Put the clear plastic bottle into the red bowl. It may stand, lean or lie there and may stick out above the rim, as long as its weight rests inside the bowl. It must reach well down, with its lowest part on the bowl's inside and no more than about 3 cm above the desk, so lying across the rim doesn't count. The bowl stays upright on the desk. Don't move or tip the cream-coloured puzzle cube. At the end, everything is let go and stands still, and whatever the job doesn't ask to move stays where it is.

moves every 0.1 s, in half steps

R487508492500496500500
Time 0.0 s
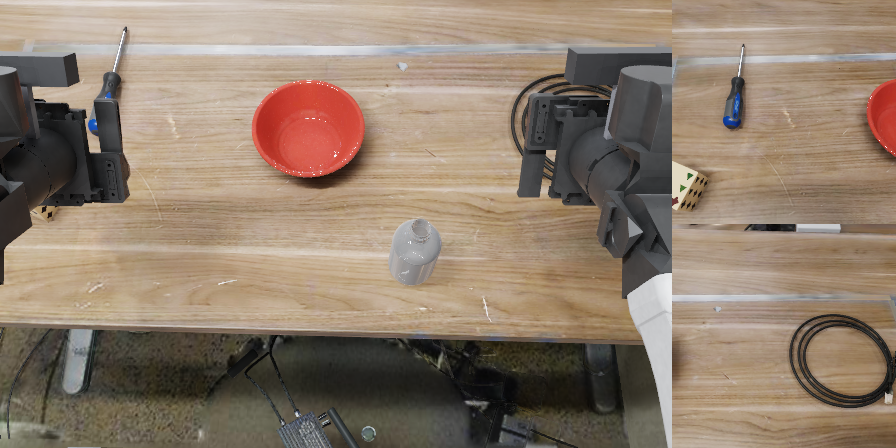C566 R557645334503563577600497498074 L430650335501567574600501498074

R477516485501494502500
R452534466501484502500
R433560450498474501500
R422576441497466502500
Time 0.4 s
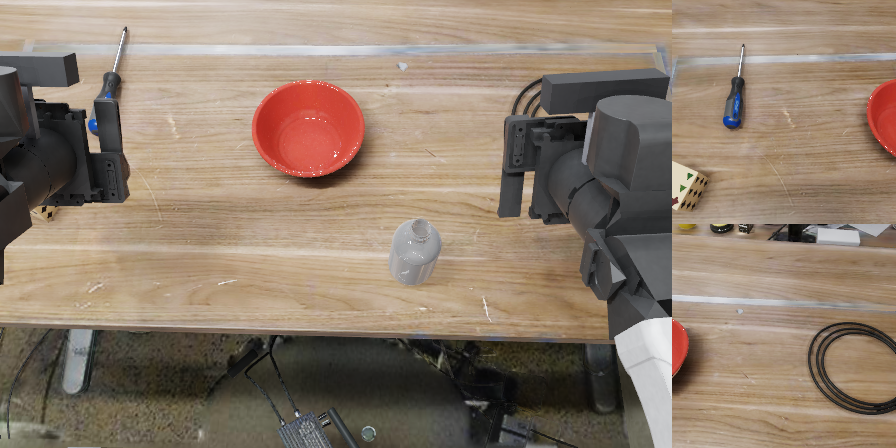C566 R549647329496559581600498507074 L430650335501567574600501498074

R419578440497462502500
R417580437497458502500
R414580437497456502500
R422576441496462501500
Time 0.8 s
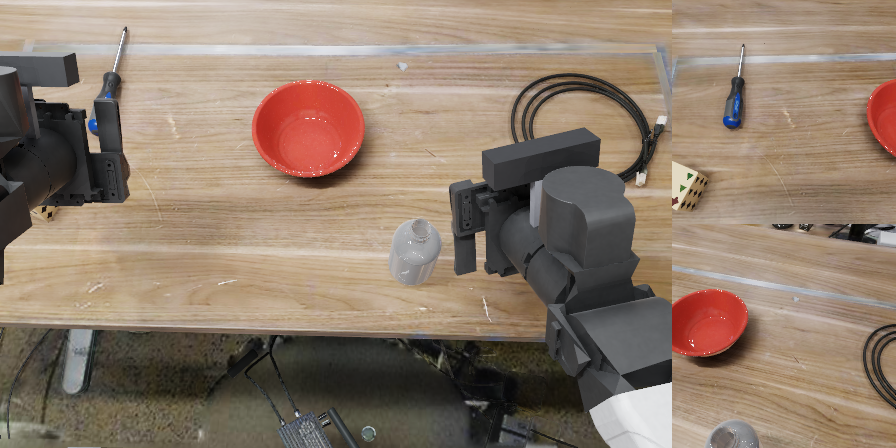C566 R536655321478555580596500527074 L430650335501567574600501498074

R431572447494468499500
R452560458493480498500
R469552468492490496500
R487540479493498498500
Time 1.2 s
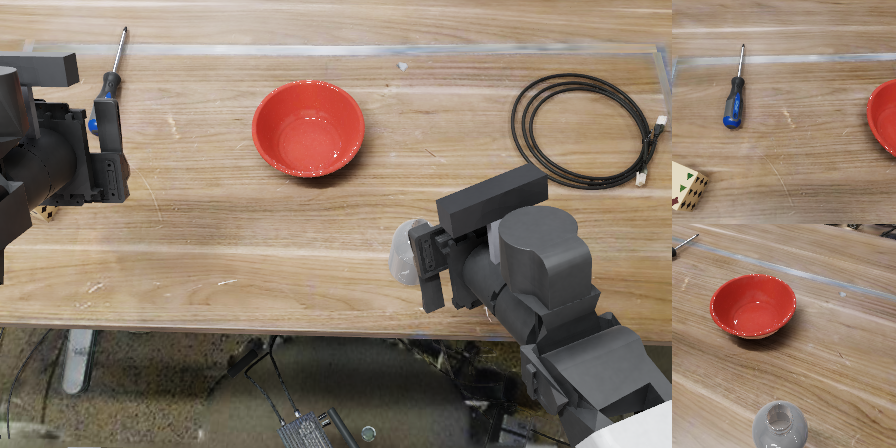C566 R526660315467555577592500540074 L430650335501567574600501498074

R498534487493502498500
R506532491492504496500
R504532492492504496500
R504532492492502496500
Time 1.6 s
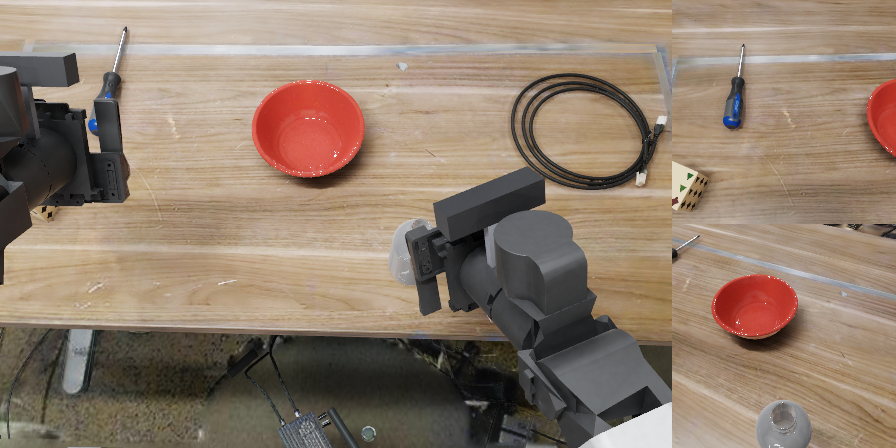C566 R526660315467554577592500539074 L430650335501567574600501498074

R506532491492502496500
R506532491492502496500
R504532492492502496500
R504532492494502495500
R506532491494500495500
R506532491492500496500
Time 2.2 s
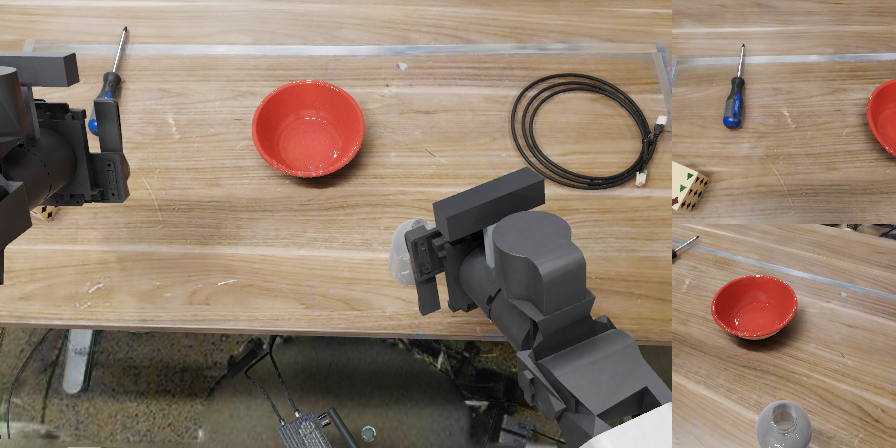C566 R526660315467554577592500539074 L430650335501567574600501498074

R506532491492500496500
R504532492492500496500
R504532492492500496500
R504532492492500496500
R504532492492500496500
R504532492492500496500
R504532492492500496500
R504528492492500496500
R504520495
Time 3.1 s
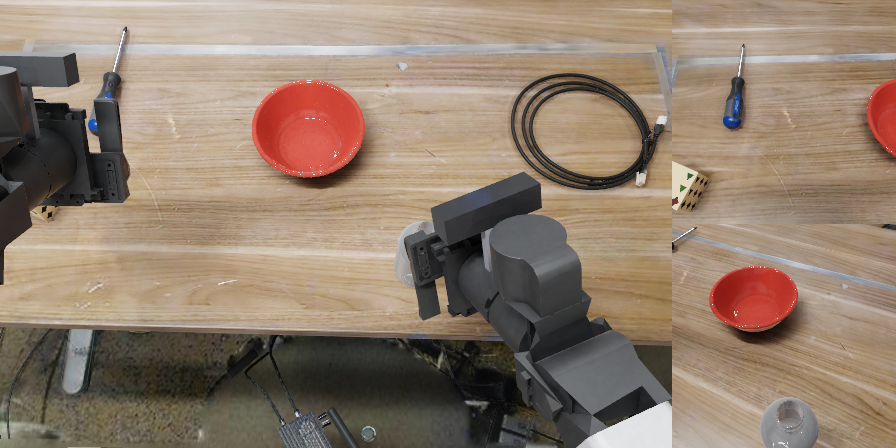C566 R526663314468556576592500539074 L430650335501567574600501498074

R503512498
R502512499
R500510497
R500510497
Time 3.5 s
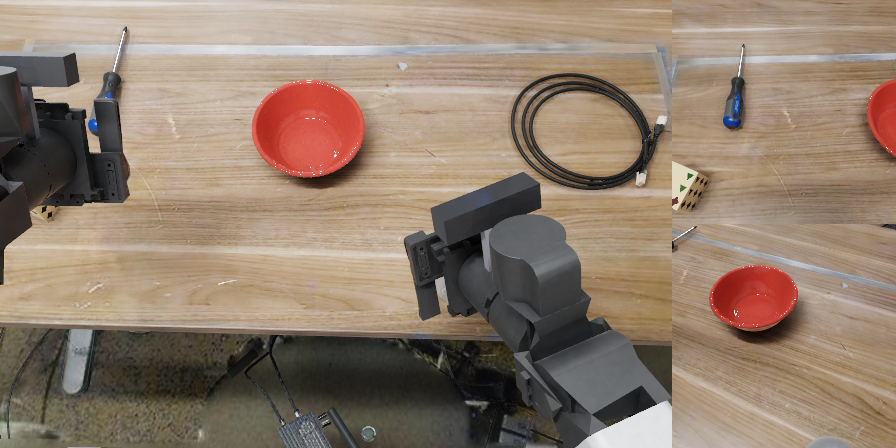C566 R526663314468556576592500539074 L430650335501567574600501498074

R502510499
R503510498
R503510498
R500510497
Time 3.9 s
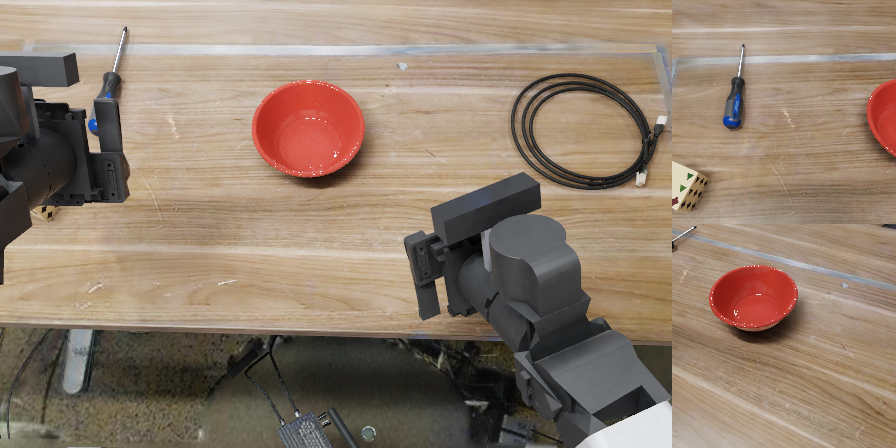C566 R526663314468556576592500539074 L430650335501567574600501498074

R518502497499506498500
R534494500499512498500
R561500505499524498500
R572502510499530498500
R558504507499526498500
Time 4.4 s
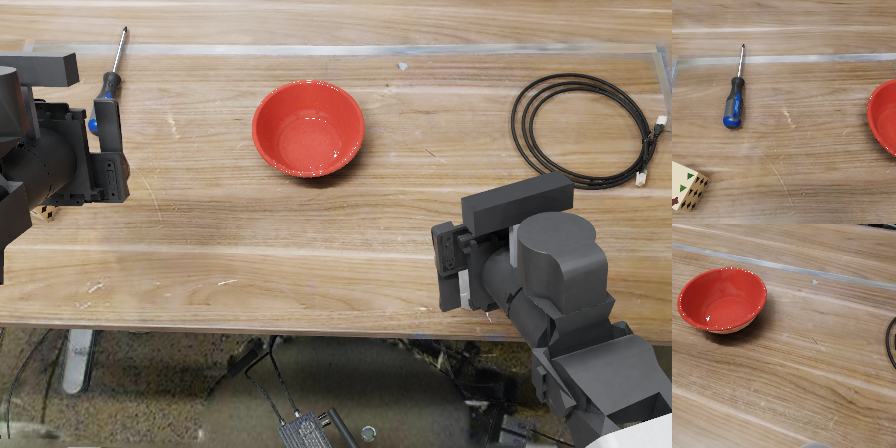C566 R535662315477556579596500528074 L430650335501567574600501498074

R536522508497516500500
R520536510497510500500
R514542512497506500500
R511540512494504499500
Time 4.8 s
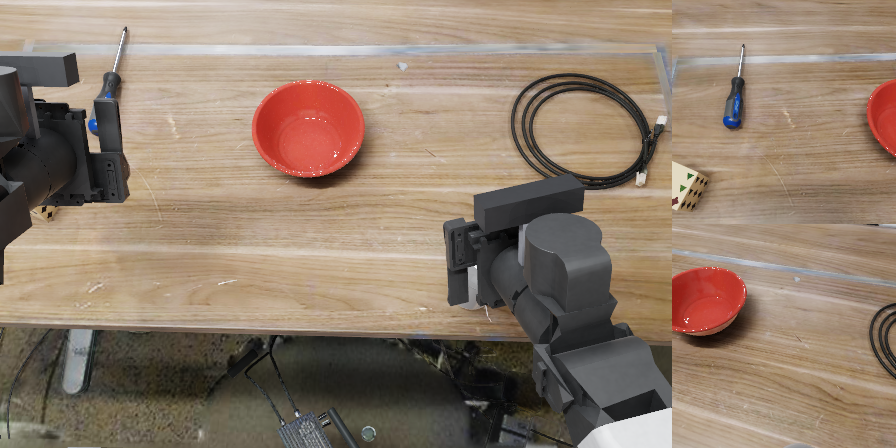C566 R538666317481556581597500523074 L430650335501567574600501498074

R510532510494504499500
R506526508497502500489
R505524506497502500489
R504526505
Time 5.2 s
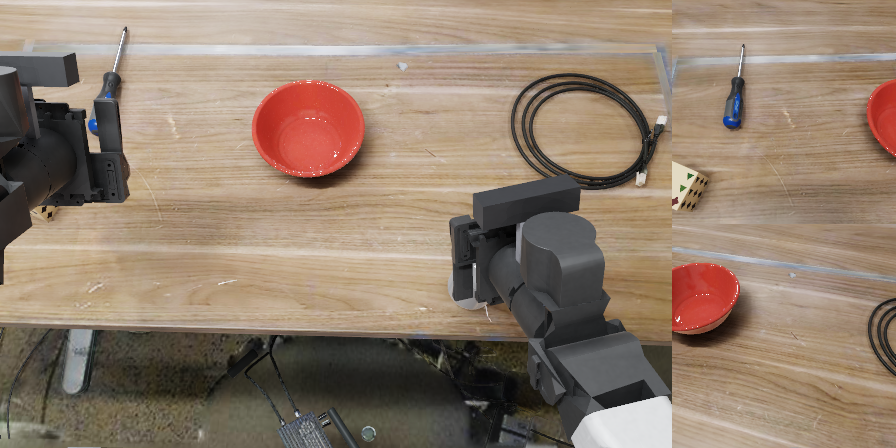C566 R538670319482556581598500522062 L430650335501567574600501498074

R504526505
R505526506
R505520504
R504516499
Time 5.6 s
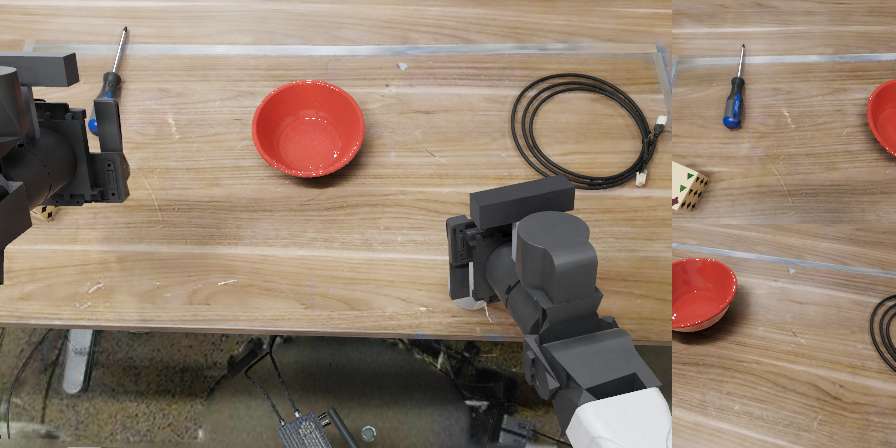C566 R538672320482557581598500522064 L430650335501567574600501498074

R504510499
R503508500
R503508500
R503508500
R503508500
R503508500
R504508499
R503506498
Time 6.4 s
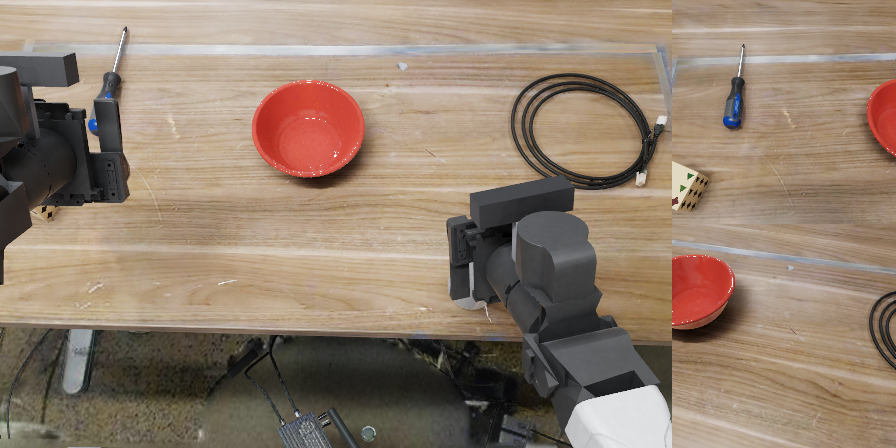C566 R539673320483557580598500521064 L430650335501567574600501498074

hold
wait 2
R508500497500502500500
R515500494500504500500
R515500494500506500494
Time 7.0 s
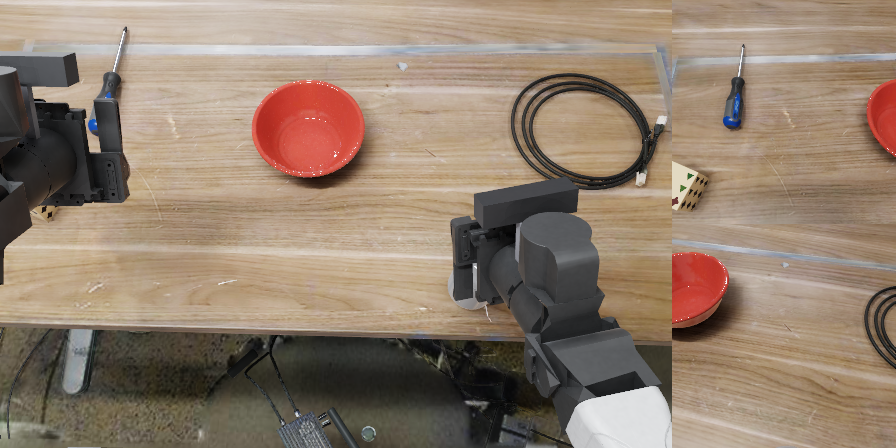C566 R540674320484558580598500519061 L430650335501567574600501498074

R511498492502504499494
R507498492
R505498494
R504498495
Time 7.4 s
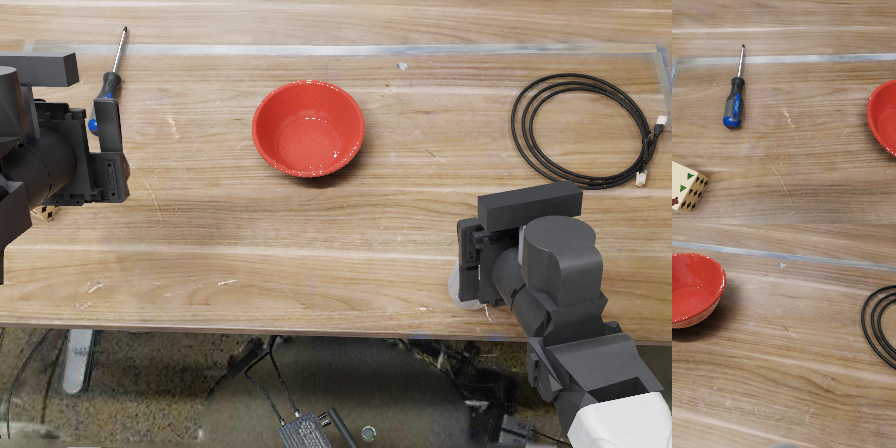C566 R541674319485557581598500519057 L430650335501567574600501498074

R504498495
R504498495
R502498496
hold
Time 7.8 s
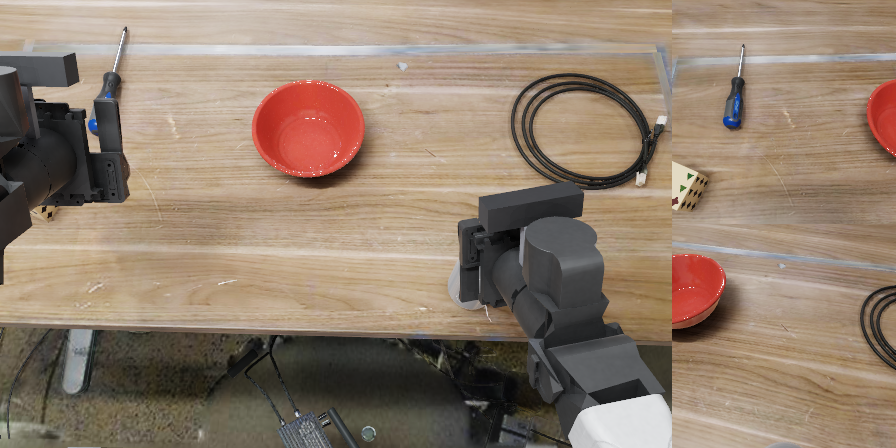C566 R541673319485557581598500519057 L430650335501567574600501498074

hold
hold
hold
hold
hold
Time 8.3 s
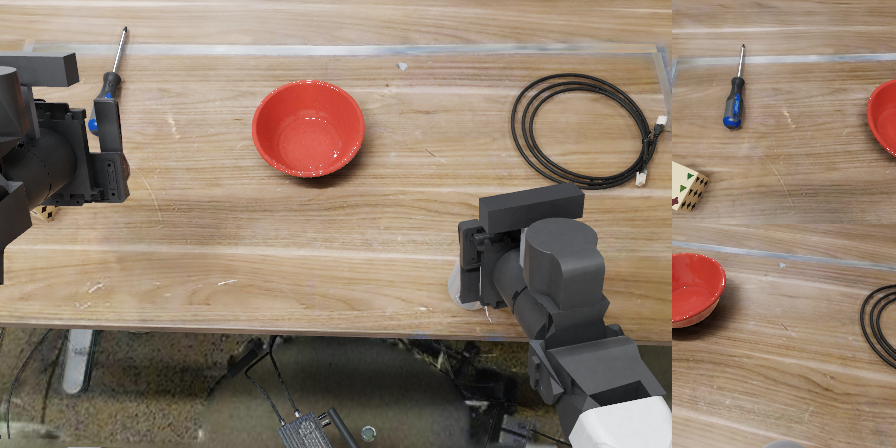C566 R541673319485557581598500519057 L430649335501567574600501498074

hold
hold
R501500502500500500460
R501500502500500500460
R500500500500500500460
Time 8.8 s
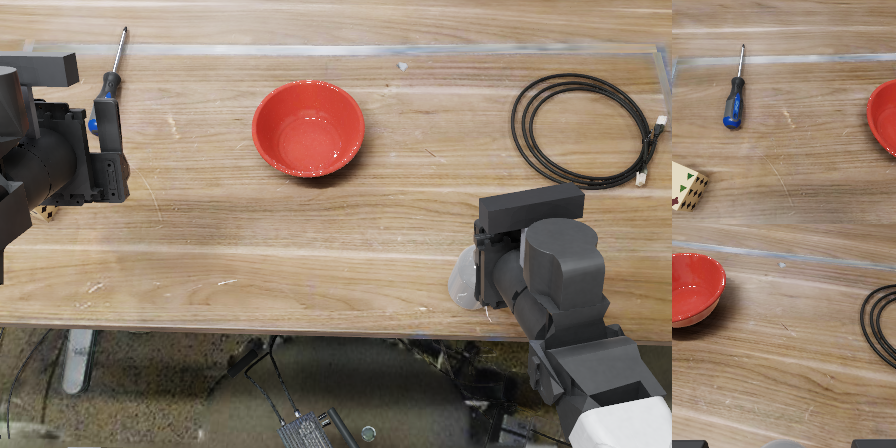C566 R541673319485557581598500519022 L430649335501567574600501498074

R500500500500500500478
R501500502500500500479
R501500502500500500479
R500500500500500500479
R500480500
R501462502
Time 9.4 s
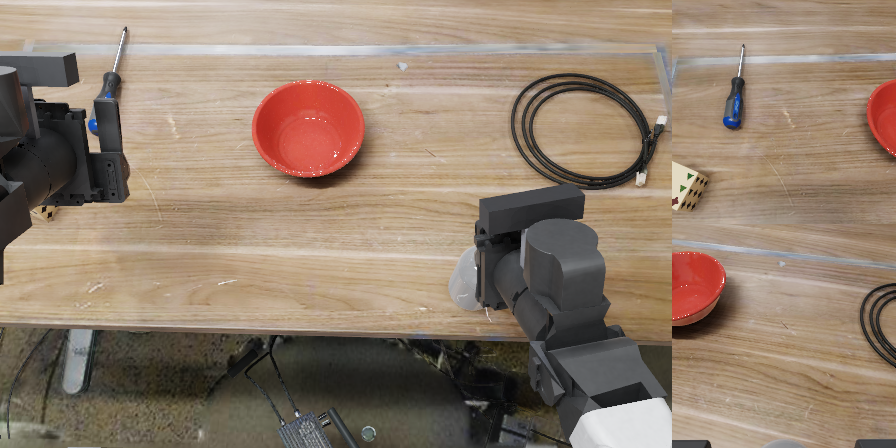C566 R541673318485559580598500519022 L430649335501567574600501498074

R499418506
R496374515507498502490
R474344546512494503490
R456344565512490503490
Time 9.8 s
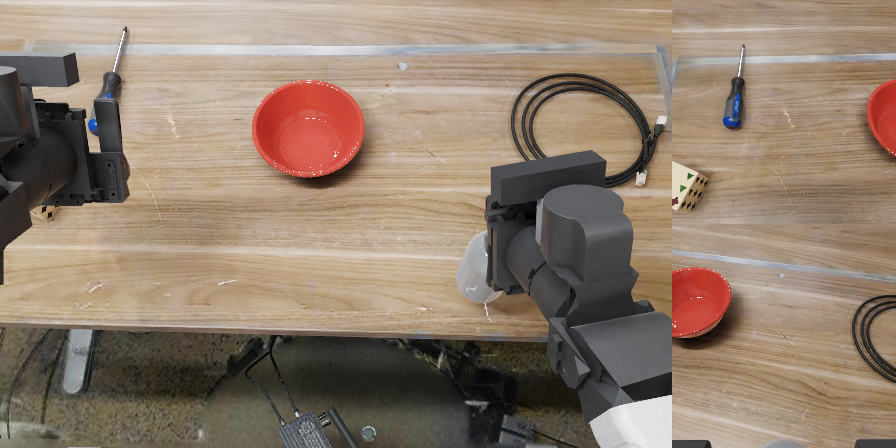C566 R540657319485560578598500519022 L430649335501567574600501498074

R427390586510484503490
R406430599507482502490
R397464606504482502490
R394474613504484502490
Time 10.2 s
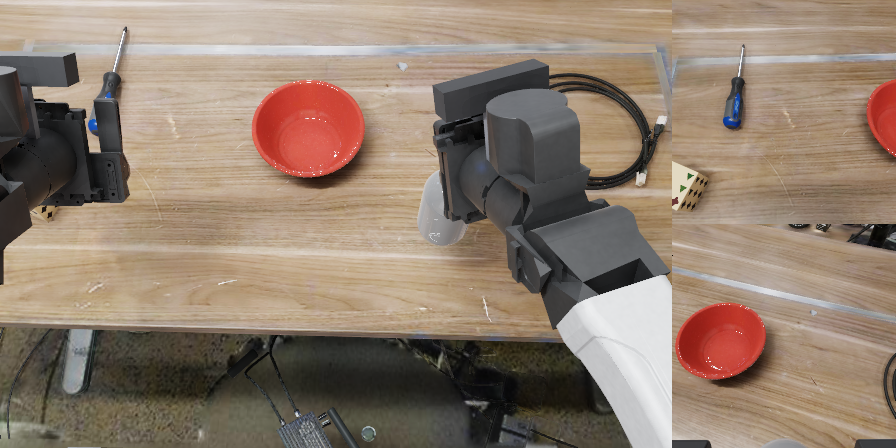C566 R526649334477561576595499530022 L430649335501567574600501498074

R392474614507484502490
R391472615508484504490
R388474615508484504490
R388476615508484504490
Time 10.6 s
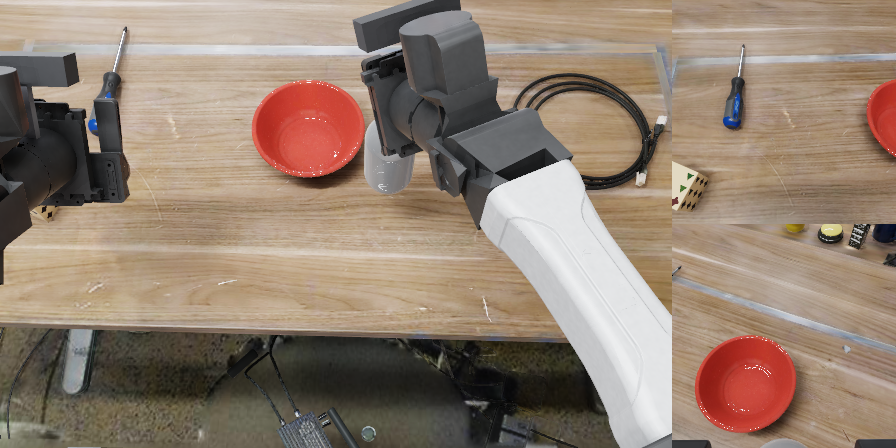C566 R509649353470561574593499538022 L430649335501567574600501498074

R385482614508482504490
R386490611506482505490
R398500595505484504490
R409508579504486502490
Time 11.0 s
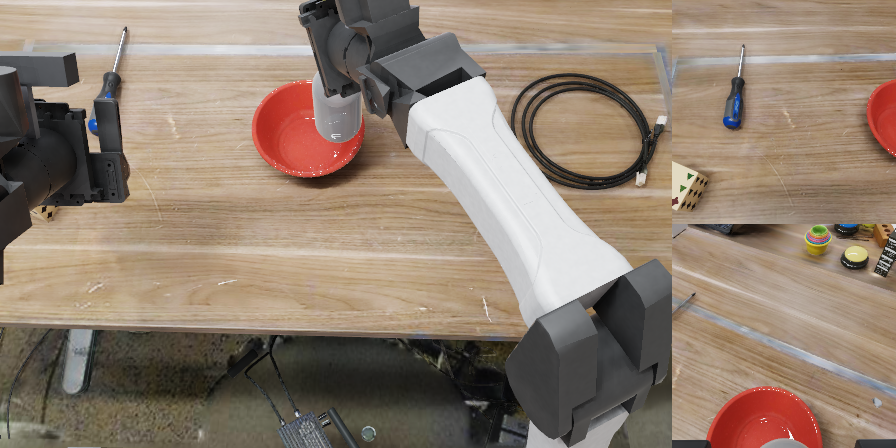C566 R494650371466559573590499543022 L430649335501567574600501498074

R429506555502490503490
R444502541505492504490
R462496523505494504490
R472492513502494503490
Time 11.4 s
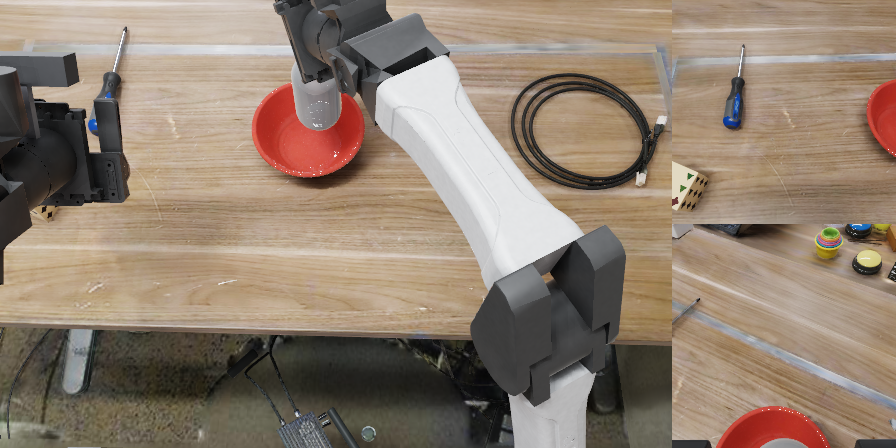C566 R489652376465559572590499545022 L430649335501567574600501498074

R477490509502494503490
R479492508502494503490
R478496507502494503490
R478498507502494503490
R478498507502494503490
R480498507502494503490
R480498507502494503490
R479500505502494503490
R480498507502494503490
R480500507502494503490
R480500507502494503490
R480498507
R480500507
R480500507
R480500507
R480500507
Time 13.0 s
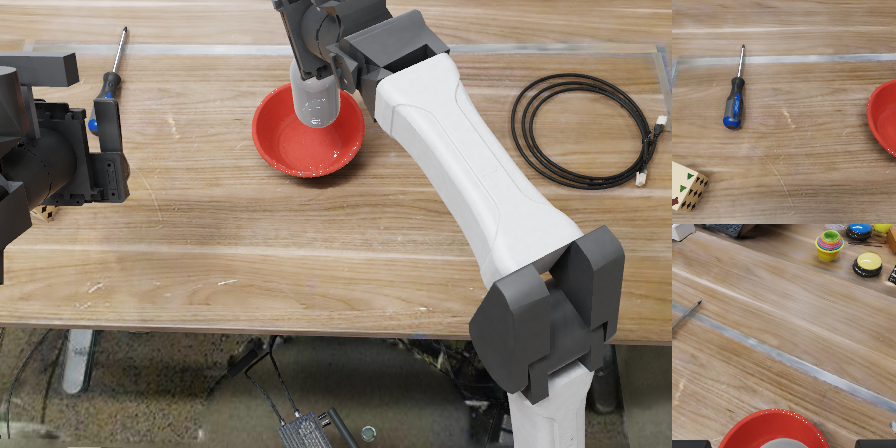C566 R488651376464559572589499545021 L430649335501567574600501498074

R480500507
R482500506
R483498507
R483498507
R483498507
R483498507
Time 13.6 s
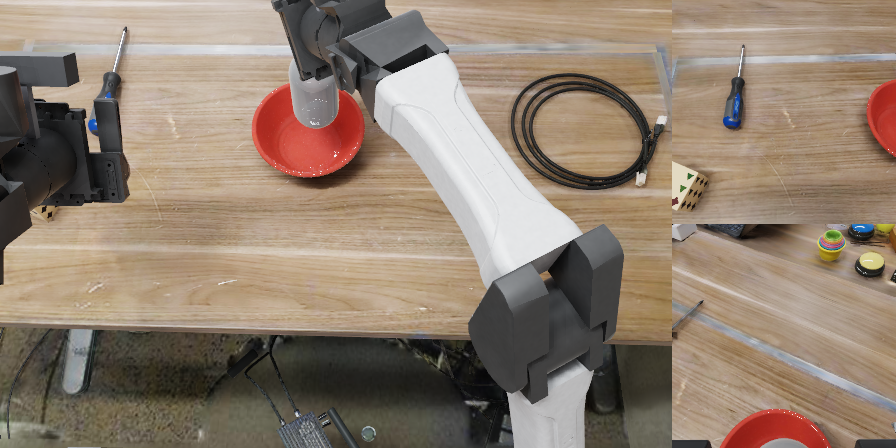C566 R488651376464559572589500545021 L430649335501567574600501498074

R483496507
R486496505
R486494505
R488494504
R488492504
R487512502
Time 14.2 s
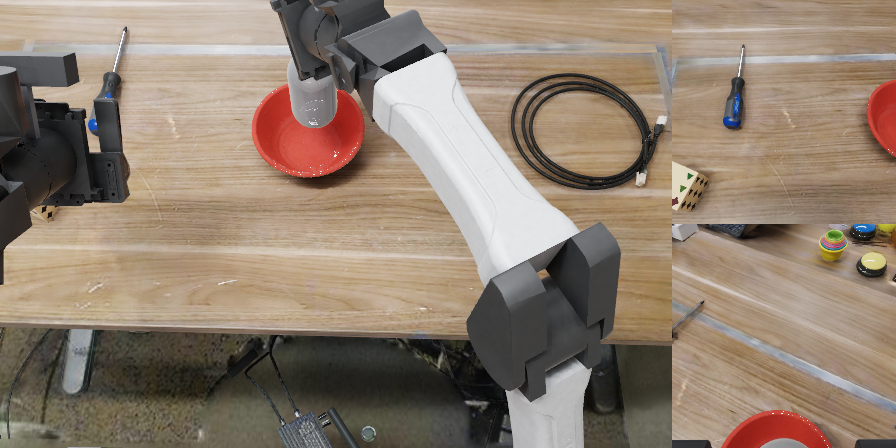C566 R487651377463558572589500546021 L430649335501567574600501498074

R484532502
R485566493
R491584484495498496490
R495566484
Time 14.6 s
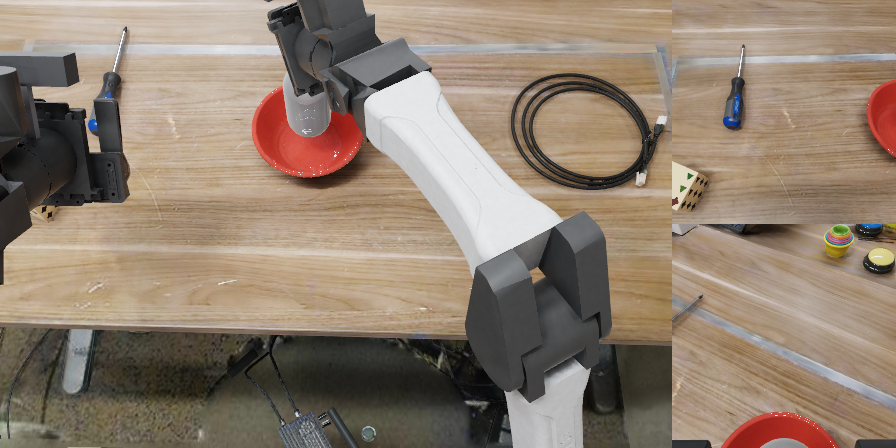C566 R485662378462558572589500547021 L430649335501567574600501498074

R498544487
R497530490
R497524490
R497518490
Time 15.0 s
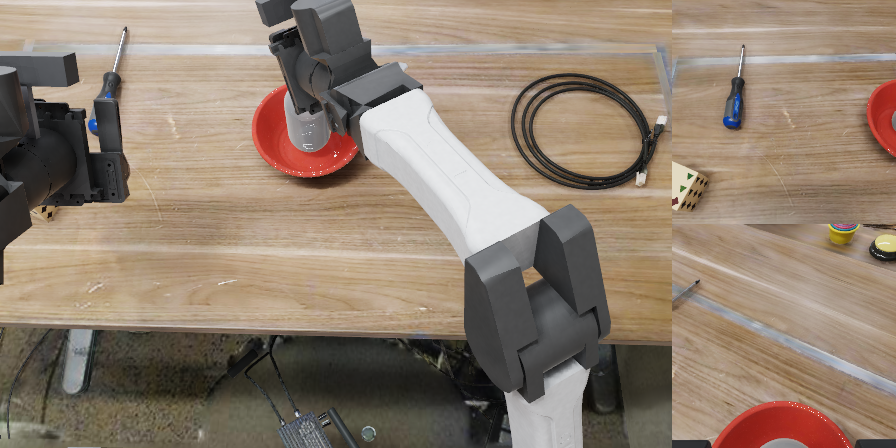C566 R485669377462558572588500547021 L430649335501567574600501498074

R497512490
R498504491
R498504491
R497506492
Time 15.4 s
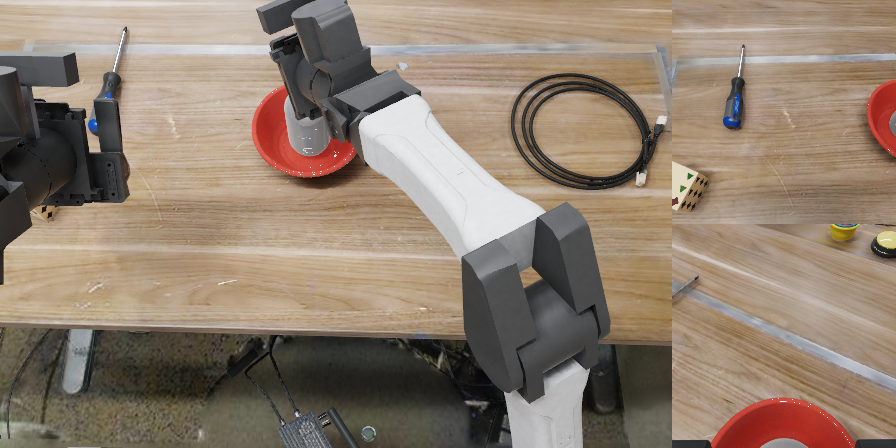C566 R485671377462558572588500547021 L430649335501567574600501498074

R498510491
R498514491
R498510491
R498506491
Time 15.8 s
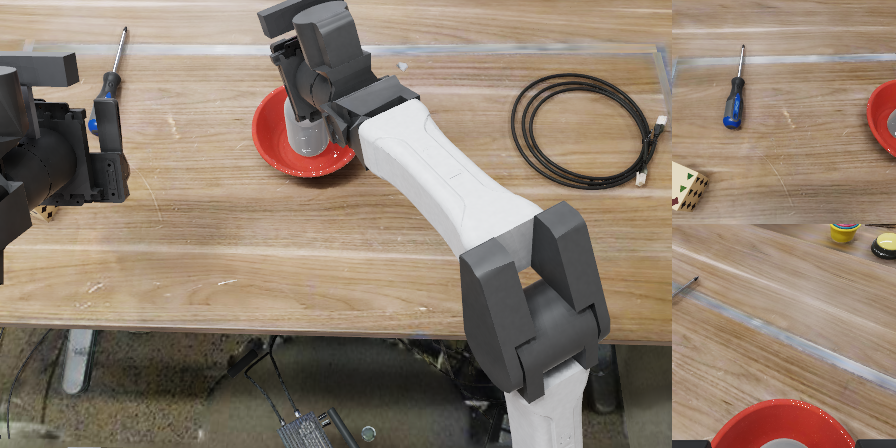C566 R485673377462557572588500547021 L430649335501567574600501498074

R500506490
R500506490
R500506490
R500506490
R500506490
R500506490
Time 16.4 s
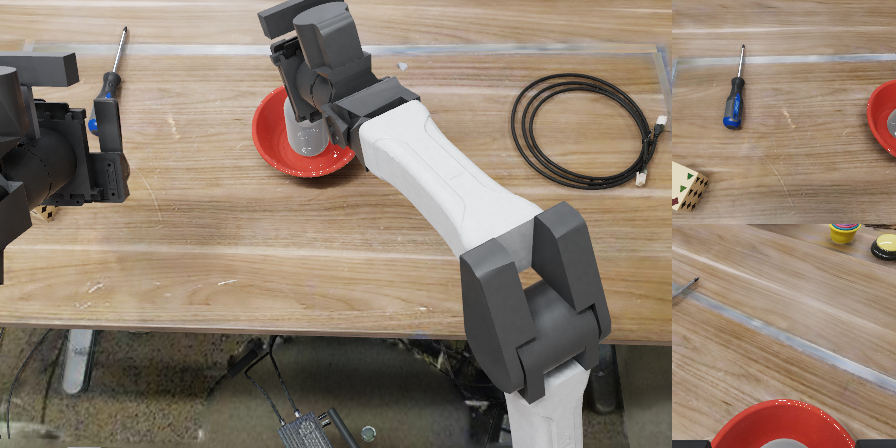C566 R485673377461557573588500547021 L430649335501567574600501498074

R500506490
R500506490
R500506493
R501506494
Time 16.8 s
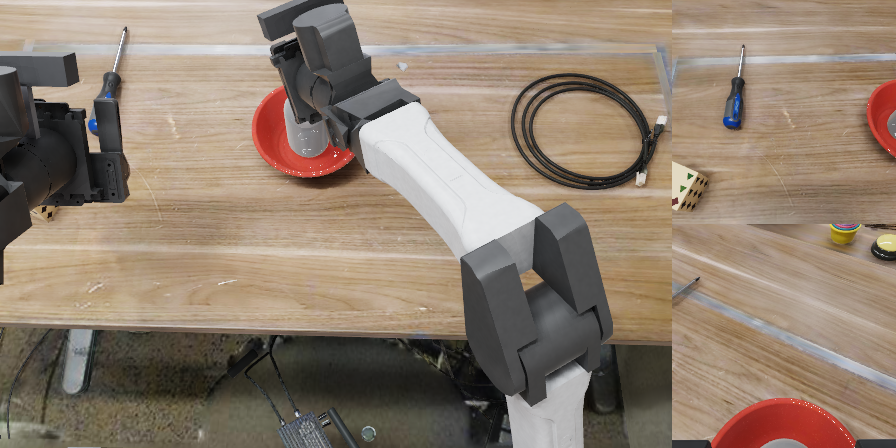C566 R485673377461557573588500547021 L430649335501567574600501498074

R501506494
R499506496
R501506494
R501506494
R501506494
R501506494
R501506494
R499506496
R499506496
R500504497
R500504497
R500504497
R500504497
R500504497
R500504497497500500536
R500504497497500500536
R500504497497500500533
R498494507502500503511
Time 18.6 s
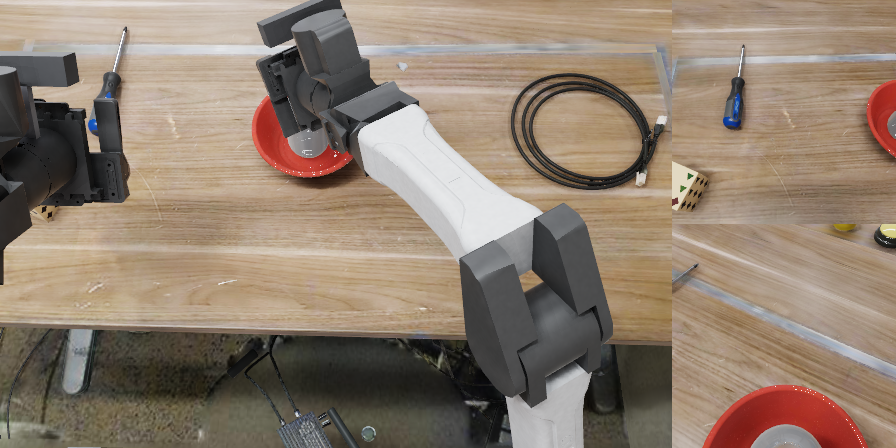C566 R485675375463560571588499547059 L430649335501567574600501498074

R498486511
R498486511
R497484512505502504500
R497484512505502504500
R497484512505502504500
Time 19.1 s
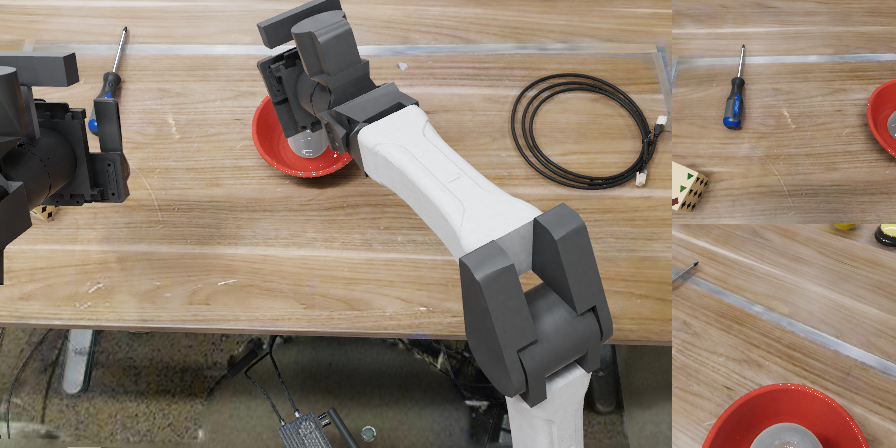C566 R485675374463560571588499547058 L430649335501567574600501498074

R501470504505500504516
R505456496505500504516
R515426479505500504507
R522390466508502504500
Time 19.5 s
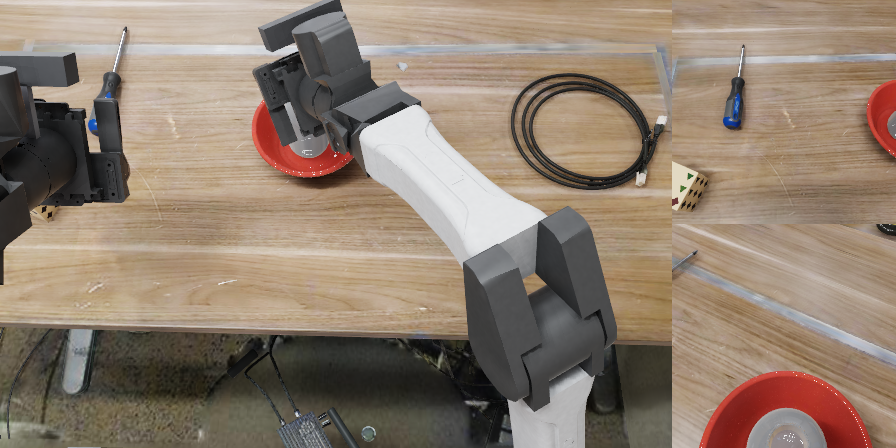C566 R487674371464564568588499547075 L430649335501567574600501498074

R525356459513502508500
R526344458516502508500
R521372467513500508500
R513400481510500507500
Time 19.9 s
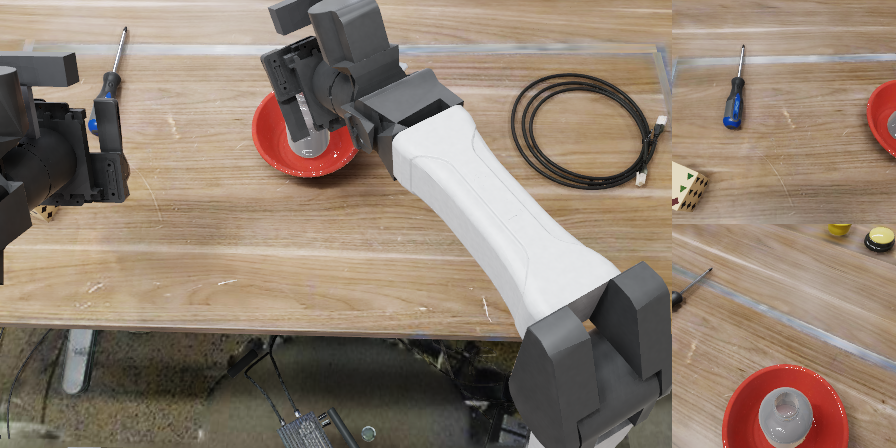C566 R491657362463562569588499547075 L430649335501567574600501498074

R503430500510500507500
R499444508512500506500
R497446512512502506500
R498446511512502506500
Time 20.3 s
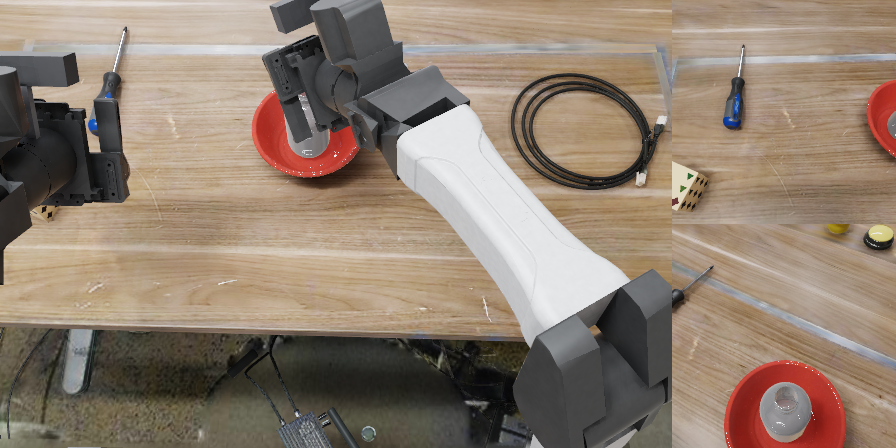C566 R492656361464563569588499547075 L430649335501567574600501498074

R497446512513502508500
R495446514513500508500
R495446514513500508500
R495446514513500508500
R497446512513500508500
R497446512513500508500
R497446512513502508500
R498446514513502508500
R498446514513502508500
R497446512513500508500
R497446512513500508500
R497446512513500508500
R498446514513502508500
R498446514513502508500
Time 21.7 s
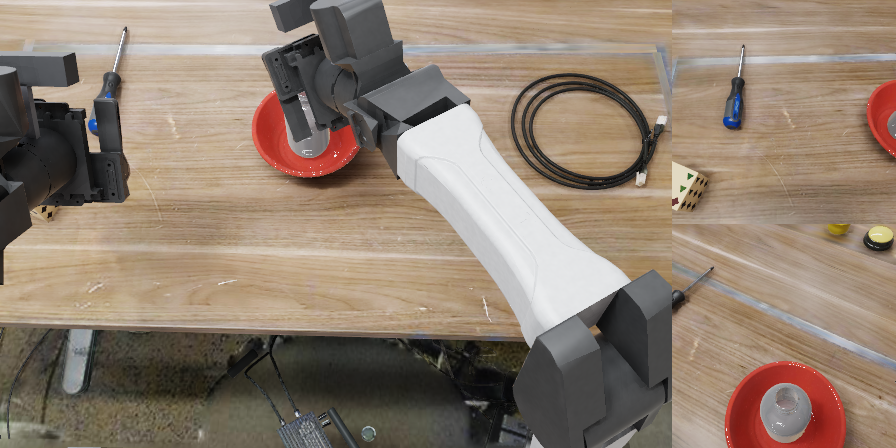C566 R492655361463563569588499547075 L430649335501567574600501498074

R498450511512502506500
R498456511512502506500
R498458511510500507500
R497458510509500506500
R497458510509500506500
